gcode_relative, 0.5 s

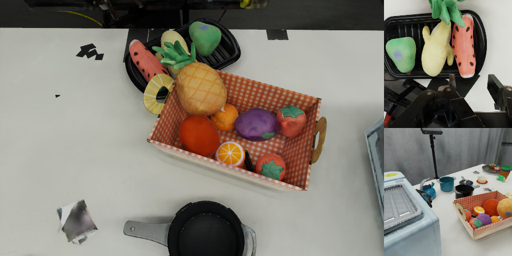R 360 -10 172, 8 19 -98, 49 -86 -12, 46. Camera 797 104 555, -45 0 -89, 1 100 0

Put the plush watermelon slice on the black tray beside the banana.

G91 G1 X-0.1 Y-0.4 Z-0.2 A0.0 B0.0 C0.0 S45.9
